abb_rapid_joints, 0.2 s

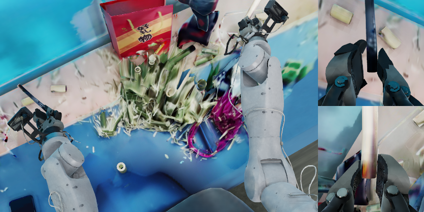R joints -56 -82 115 -77 -62 29 31, 589 -540 160, 74 -47 -49, -67 -49 -56, 17. L joints 55 -99 -88 -62 72 15 -24, 661 165 100, 86 -2 -50, 19 -91 38, 11. Camera 188 20 1246, 26 -15 -96, -49 -87 0
T_ROB_R: MoveAbsJ [-55.9,-81.5,115.5,-76.8,-61.7,28.9,31.0], vmax, fine, tool0;
T_ROB_R: g_MoveTo 17.1;
T_ROB_L: MoveAbsJ [55.1,-99.1,-88.3,-62.2,72.4,14.8,-24.1], vmax, fine, tool0;
T_ROB_L: g_MoveTo 11.4;

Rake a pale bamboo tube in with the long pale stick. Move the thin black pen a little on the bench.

T_ROB_R: MoveAbsJ [-47.8,-81.4,124.3,-61.3,-52.4,24.9,24.9], vmax, fine, tool0;
T_ROB_R: g_MoveTo 0.0;
T_ROB_L: MoveAbsJ [50.2,-102.6,-96.7,-55.3,62.8,15.0,-23.8], vmax, fine, tool0;
T_ROB_L: g_MoveTo 0.0;
